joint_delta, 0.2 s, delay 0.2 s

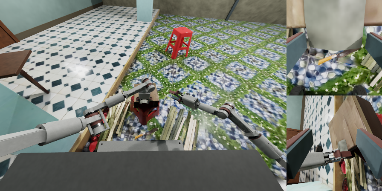R joints 117 -40 -123 -113 55 37 75, 564 -228 533, 72 56 -41, -12 -48 -87, 55. L joints -127 -110 150 -61 -16 92 -62, 599 -27 370, 13 -1 -99, 1 -100 1, 72. Torso joints 151. Base. Camera 117 0 1095, 61 -2 -79, -2 -100 2

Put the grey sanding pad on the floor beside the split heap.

R500500500500500500500501 L501500501504501496500499 B500500500
